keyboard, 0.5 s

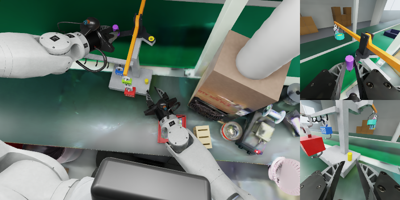R 7 838 290, -40 27 88, 91 0 42, 36. L -128 633 455, 55 50 67, 77 0 -63, 21. Camera 907, 0 96 28, 100 0 0

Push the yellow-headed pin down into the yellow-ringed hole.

R> a1 f4 w5 e1 L> x21
